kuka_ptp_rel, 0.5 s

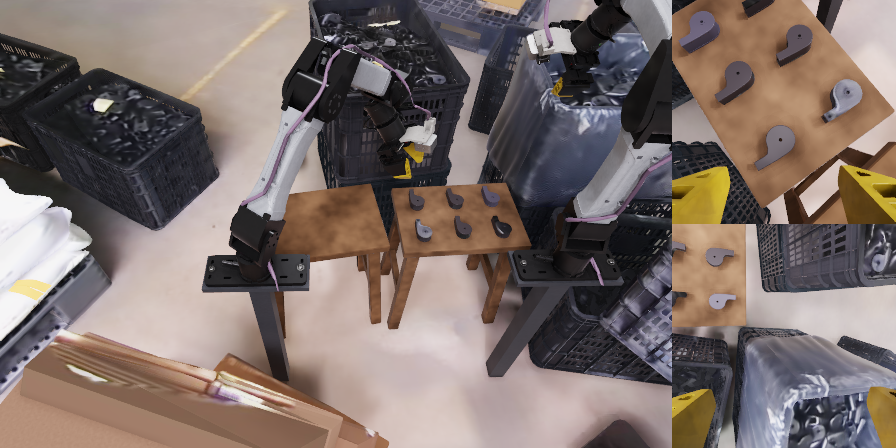R joints -6 87 91 -74 -16 -103, 330 -303 780, 36 23 -90, 91 12 40, 88. L joints -37 134 97 -47 36 83, 303 -40 537, -30 -51 -81, -85 52 -1, 62. Camera -521 161 1332, 63 -1 -78, -2 -100 0

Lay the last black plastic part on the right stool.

R: GRIP(88.9)
L: PTP_REL {A1 0.93, A2 -1.40, A3 -2.31, A4 2.57, A5 2.37, A6 -2.89}
L: GRIP(61.8)
